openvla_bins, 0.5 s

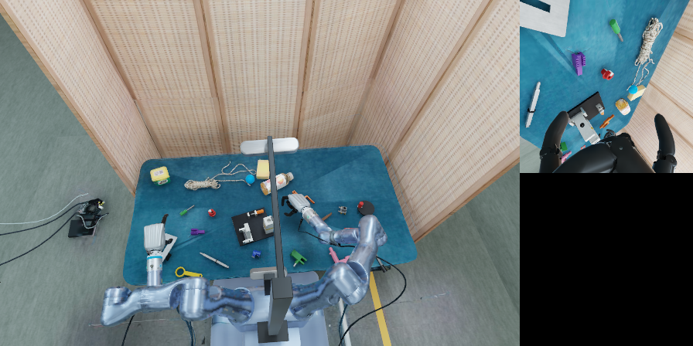R 120 176 1459, -82 43 39, -25 -87 43, 36, tips -33 97 115, -52 123 135, -52 87 95, -55 85 65, -70 83 53. L -390 239 1277, 46 -11 88, -13 -99 -5, 96, tips 30 78 138, 42 160 139, 38 76 82, 48 74 63, 62 70 51. Camera 1406, -1 -54 -84

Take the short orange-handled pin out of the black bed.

93 124 147 113 121 123 92 128 128 128 128 128 128 128 128 128 128 128 128 128 128 128 128 128 128 128 128 128 255 128 128 128 128 128 128 128 128 128 128 128 128 128 128 128
